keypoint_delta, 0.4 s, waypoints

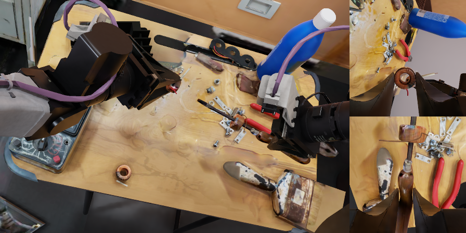R 328 590 220, -48 86 16, 30 -1 95, 19. L 128 576 308, 70 46 55, 35 -89 30, 29. Camera 698, 22 90 38, 97 -24 0

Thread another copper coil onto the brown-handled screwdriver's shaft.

R499499501507502518495502482 L508513496512495483532472483
